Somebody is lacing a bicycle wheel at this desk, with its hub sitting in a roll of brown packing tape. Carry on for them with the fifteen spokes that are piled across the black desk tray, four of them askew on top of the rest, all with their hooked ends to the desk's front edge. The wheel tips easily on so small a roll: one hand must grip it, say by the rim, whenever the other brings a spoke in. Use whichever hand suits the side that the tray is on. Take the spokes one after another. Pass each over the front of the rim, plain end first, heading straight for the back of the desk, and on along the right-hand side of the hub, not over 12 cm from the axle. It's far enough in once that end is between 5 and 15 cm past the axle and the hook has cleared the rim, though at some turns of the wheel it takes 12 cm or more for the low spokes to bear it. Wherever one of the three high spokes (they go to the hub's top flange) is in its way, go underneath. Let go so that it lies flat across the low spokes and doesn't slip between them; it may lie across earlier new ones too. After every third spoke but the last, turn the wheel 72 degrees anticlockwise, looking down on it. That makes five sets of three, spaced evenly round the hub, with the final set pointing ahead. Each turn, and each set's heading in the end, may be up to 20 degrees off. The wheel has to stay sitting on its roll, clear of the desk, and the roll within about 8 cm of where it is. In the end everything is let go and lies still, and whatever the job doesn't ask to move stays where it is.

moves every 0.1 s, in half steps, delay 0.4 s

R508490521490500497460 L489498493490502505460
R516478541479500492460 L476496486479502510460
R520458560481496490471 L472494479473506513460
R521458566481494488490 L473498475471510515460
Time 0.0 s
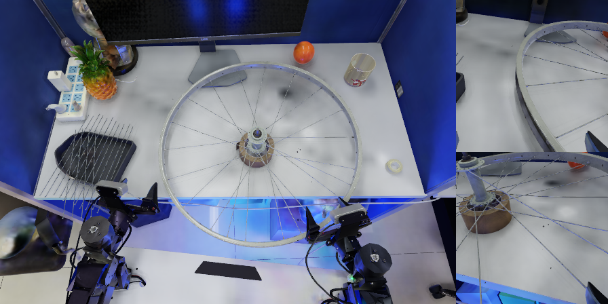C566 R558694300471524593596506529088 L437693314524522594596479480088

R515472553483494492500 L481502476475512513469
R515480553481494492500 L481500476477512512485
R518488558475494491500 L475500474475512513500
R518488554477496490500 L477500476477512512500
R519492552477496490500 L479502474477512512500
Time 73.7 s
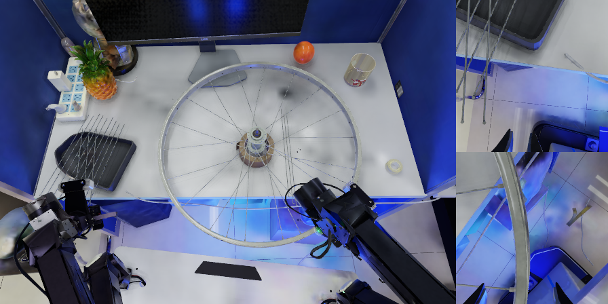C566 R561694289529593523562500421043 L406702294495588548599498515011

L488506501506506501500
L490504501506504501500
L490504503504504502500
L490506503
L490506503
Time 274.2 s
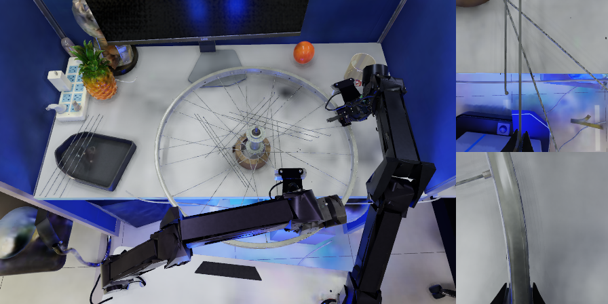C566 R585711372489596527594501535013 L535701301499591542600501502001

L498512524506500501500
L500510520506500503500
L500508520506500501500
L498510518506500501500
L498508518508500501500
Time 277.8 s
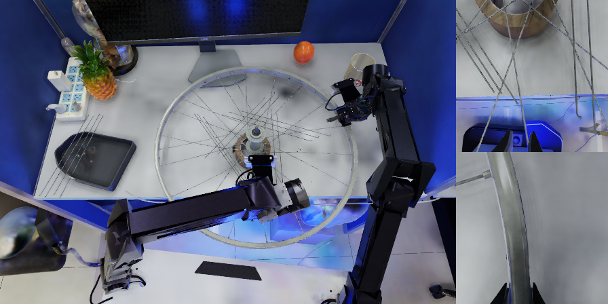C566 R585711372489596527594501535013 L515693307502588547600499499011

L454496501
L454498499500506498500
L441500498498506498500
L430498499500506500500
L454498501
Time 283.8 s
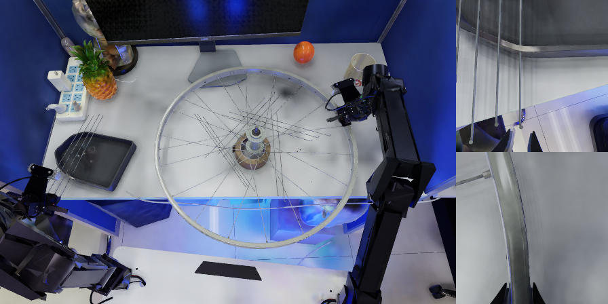C566 R585711372489596527594501535013 L373709307506587549596509473011

hold
L503512512
L504520520
L504522522
L499514512
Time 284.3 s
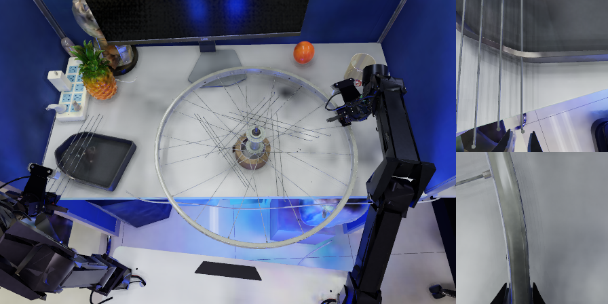C566 R585711372489596527594501535013 L373708308506586551596509472011

L499514508
L499514508
L499516508
L499516508
L499516508
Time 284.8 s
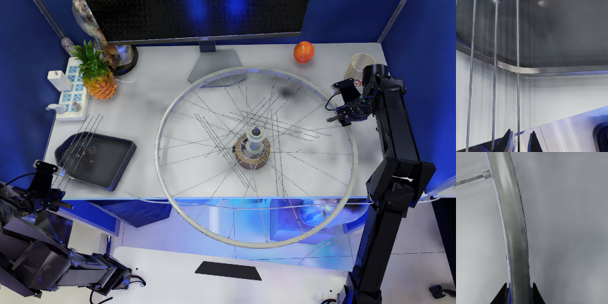C566 R585711372489596527594501535013 L374712312507585552595510471011

L499514508
L499512506
L498508500
L496504498
L498504496
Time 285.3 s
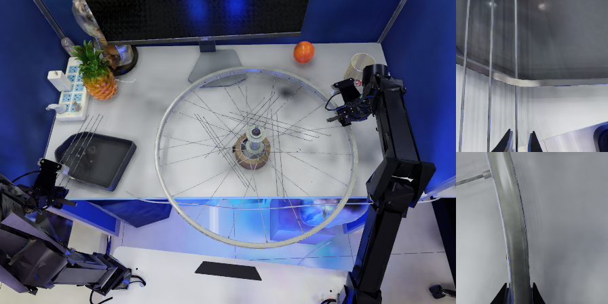C566 R585711372489596527594501535013 L374714314507585552595509471011

L498504496
L498504496
hold
hold
hold
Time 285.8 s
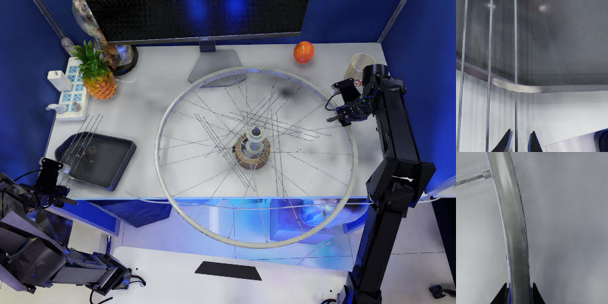C566 R585711372489596527594501535013 L374715315507585551595510471011

hold
L500500500500498500489
L500500500500498500489
hold
hold
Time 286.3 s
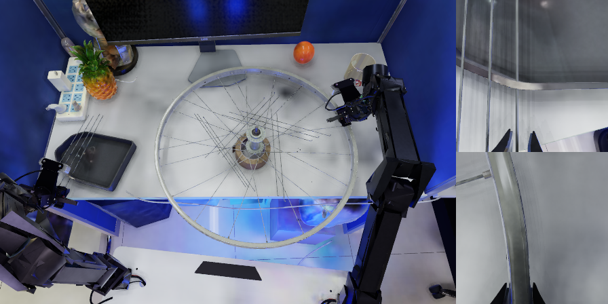C566 R585711372489596527594501535013 L374716315506586551595510472011

hold
hold
L502484500
L502468500
L511446493
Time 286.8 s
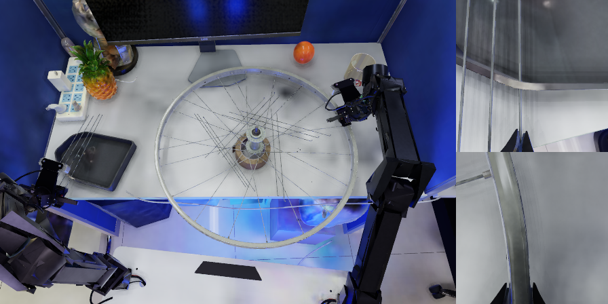C566 R585711372489596527594501535013 L374716315506586551596510473001

L519436486
L515458488
L506484495
hold
L498496502
L496496502
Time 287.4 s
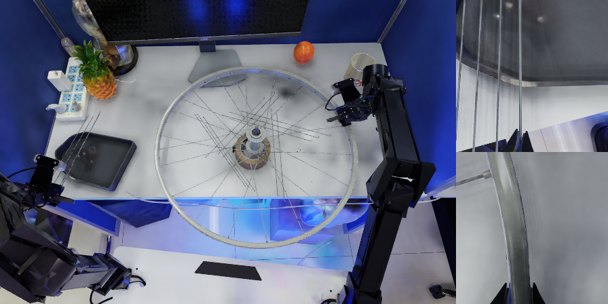C566 R585711372489596527594501535013 L376706313505586550596510473001

L496496502
L498496502
hold
hold
L530490495500500496499
L557484488499498492499
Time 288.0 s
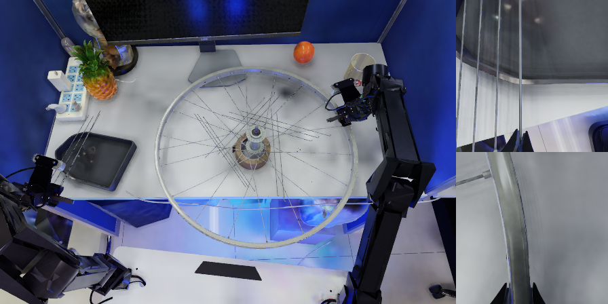C566 R585711372489596527594501535013 L376705313506586550596510473001

L553488486499496492499
L555490486497494490499
L565486483497494490499
L574484480497492490499
L549492483495494492499
L547494483495492492499
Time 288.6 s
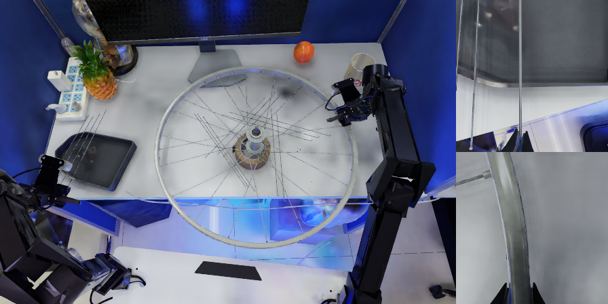C566 R585711372489596527594501535013 L384702311508586551596507473001

L558492480495492492499
L572486476495492490499
L544494481493492493499
L544494481493492493499
L556492478495492492499
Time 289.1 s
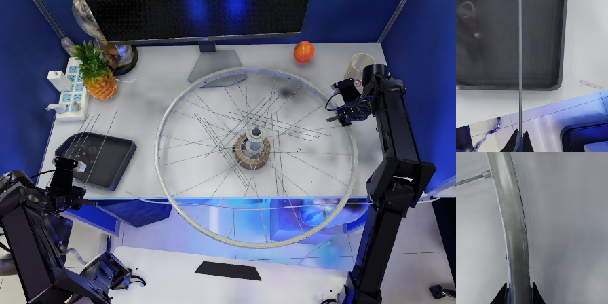C566 R585711372489596527594501535013 L399698308512585551597501476001

L568486475495492492499
L542494482493492495499
L540494482493490495499
L552490479495490494499
L562484474495488492499
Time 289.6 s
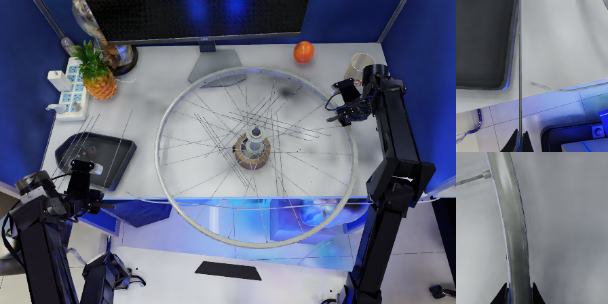C566 R585711372489596527594501535013 L414694304516585550598494479001

L536492482495488494499
L535490484495486494499
L548486481497488494499
L558482476497488492499
L531490487498486496499
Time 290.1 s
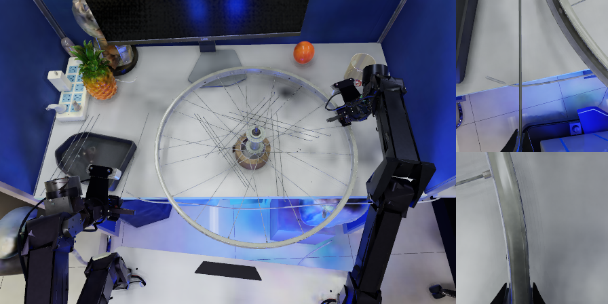C566 R585711372489596527594501535013 L428690299520585548597488481001

L531490487498484496499
L546484481500486496499
L558480476499484492499
L531488489502482496500
L531488489502482496499
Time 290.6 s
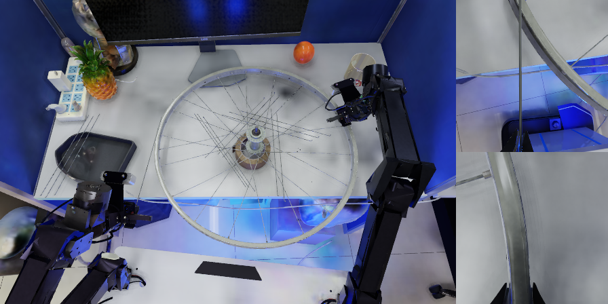C566 R585711372489596527594501535013 L440688294524586546597482484001

L544484479501486494499
L556480474501486492499
L533486489503486494499
L533486487503484494499
L544484477503488492499
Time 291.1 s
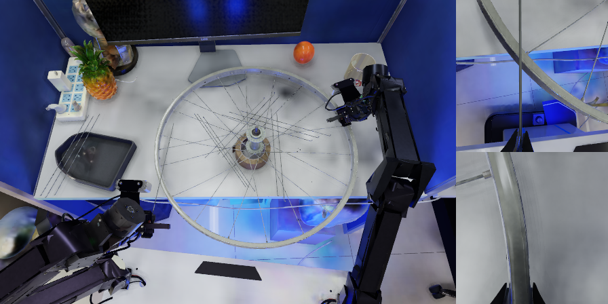C566 R585711372489596527594501535013 L453684287526586544596477488001

L555482470503488490499
L533486485505488493499
L534488482505488493499
L543488473505490491499
L555486464505490489499
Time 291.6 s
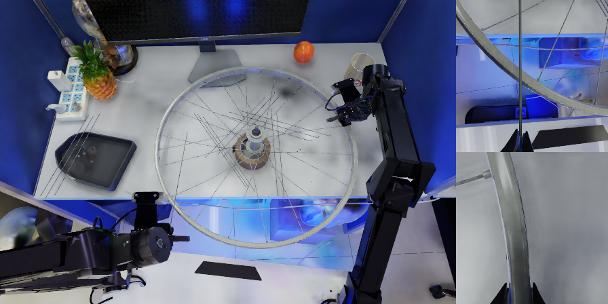C566 R585711372489596527594501535013 L465681279530585543595471492001

L536490480505490491499
L538488480505490489499
L547490471505492489499
L558492462505492489499
L538490480507492489499
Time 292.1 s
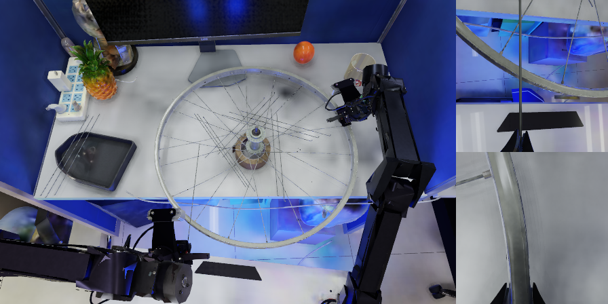C566 R585711372489596527594501535013 L475680270531585543594467496001

L538492478507494489499
L547492469507494489499
L558496458507494487499
L540494476507494489499
L540496476507494489499
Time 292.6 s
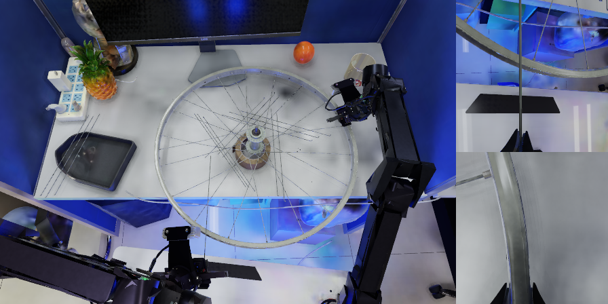C566 R585711372489596527594501535013 L485679261534584543593462500001

L547498467507494487499
L556500456507496487499
L538496476505496489499
L538498476507496489499
L547500465507496487499
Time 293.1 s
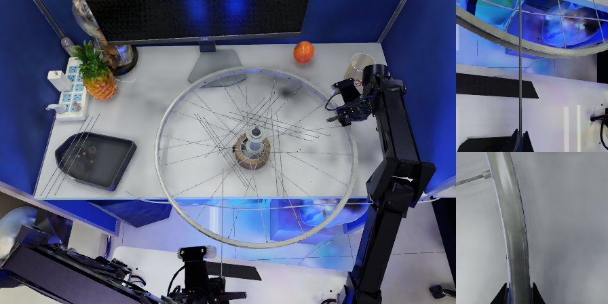C566 R585711372489596527594501535013 L496680251537582544591458502001

L555506452507496487499
L537500472507496489499
L536500474507496489499
L545500465509496487499
L552508454509498487499
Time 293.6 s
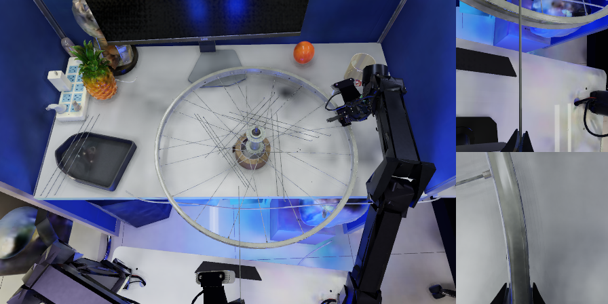C566 R585711372489596527594501535013 L506682240541580544588453503001

L535502472507498489499
L535500472507498489499
L544502463509496487499
L549510453509498487499
L533504472507498489499
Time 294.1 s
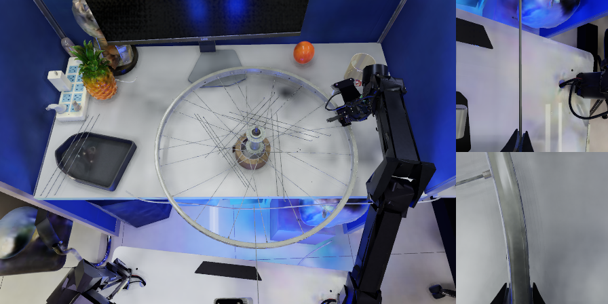C566 R585711372489596527594501535013 L516685230545577545586448503001

L535500472507498489499
L544500463509496487499
L550510455509498487499
L529504473509498491499
L534500476509498491499
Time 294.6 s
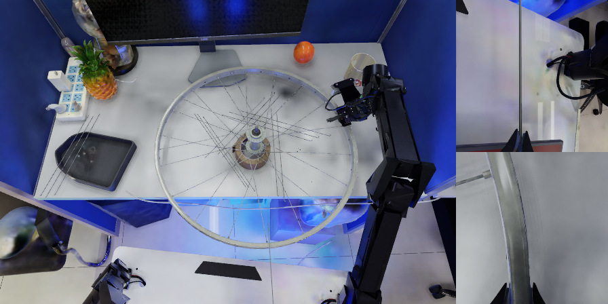C566 R585711372489596527594501535013 L525688219549575546583444503001

L547502469509498491499
L552510460509498491499
L535508508508498503499
L518500558508498515499
L514494581506500519499
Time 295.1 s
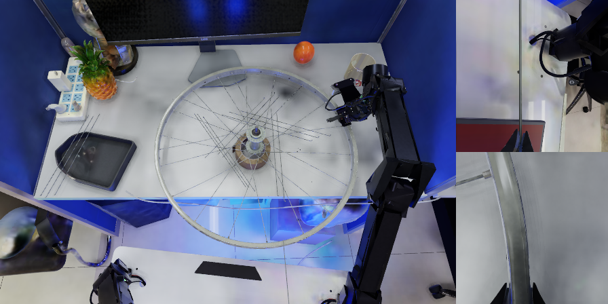C566 R585711372489596527594501535013 L535692209552571547580440503001

L506492582504502520499
L498488577504504520499
L494488577504504522499
L495490553506504516499
L496492557506504516499
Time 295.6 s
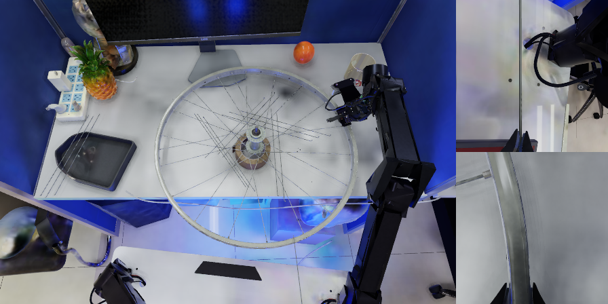C566 R585711372489596527594501535013 L542696215545576548585447504001

L494490563504504516499
L496488581502502520499
L496486559505502512499
L495490553505504514499
L494492561504506516499
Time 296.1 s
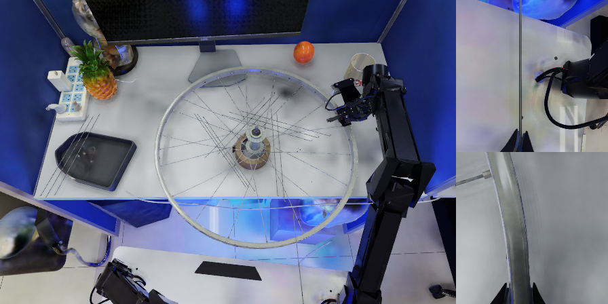C566 R585711372489596527594501535013 L541696229533582546592461503001

L495492585504502520499
L494494561505502514499
L495496553505504512499
L496500559503506514499
L496498583504502516499
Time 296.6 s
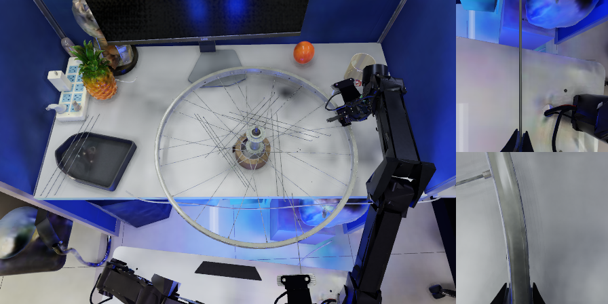C566 R585711372489596527594501535013 L541695244523587544596473503001

L494498561505502512499
L493500551505504510499
L496502559505506508499
L496502581505502508499
L498496561505502506499
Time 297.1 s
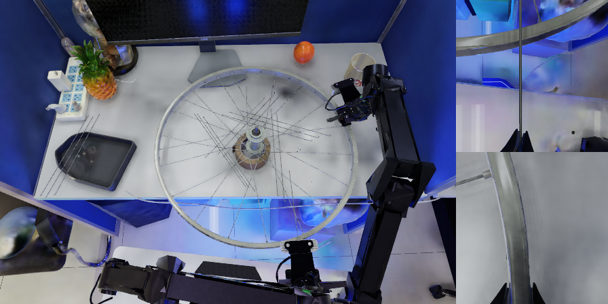C566 R585711372489596527594501535013 L541695261513589543598483504001

L499496552505504506499
L498504559505504508499
L494510581507502511499
L496504559507502507499
L497504553507504505499
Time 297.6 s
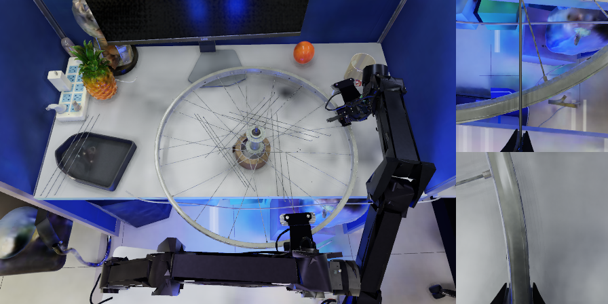C566 R585711372489596527594501535013 L541696272510590542599487503001

L500506560509504505499
L500510582509502505499
L498504561509500505499
L500504554508502503499
L500506554508504503499
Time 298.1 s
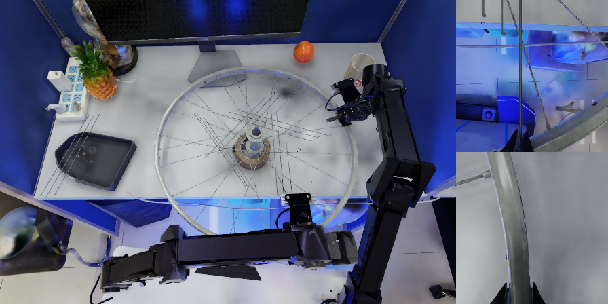C566 R585711372489596527594501535013 L540698285506591542600492502001

L498508562508502503499
L496508559508500503499
L500502536508502501499
L501504526508502501499
L500508524508502501499
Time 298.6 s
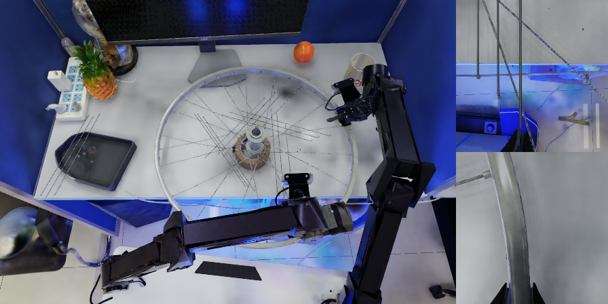C566 R585711372489596527594501535013 L540701299505590543600494501001

L499508526508500501499
L497508526508500501499
L496506523508500501499
L498504520508500501499
L498502522508500501499
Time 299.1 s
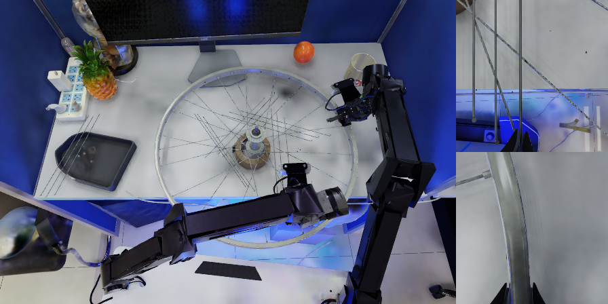C566 R585711372489596527594501535013 L540704305505590544600494501001

L496502521508500503499
L496502517506500503499
L497498510506500503499
L497496510508500501499
L497496508506500501499
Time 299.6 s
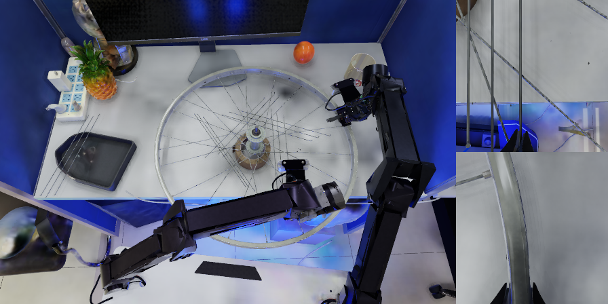C566 R585711372489596527594501535013 L540706309505590544600494501001

L497494506506500501499
L498492504
L499492506
L498494504
L498494502
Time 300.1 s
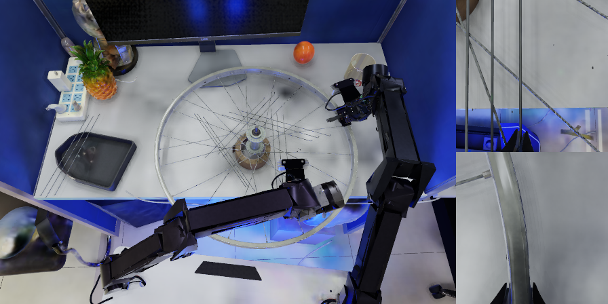C566 R585711372489596527594501535013 L540707310504589545600495501001

L498496500
hold
hold
hold
hold
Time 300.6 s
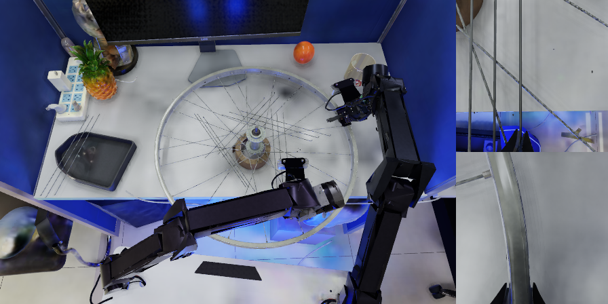C566 R585711372489596527594501535013 L540706310504588547600495501001

L502500500500500500514
L502500500500500500510
L500500502500500500506
hold
hold
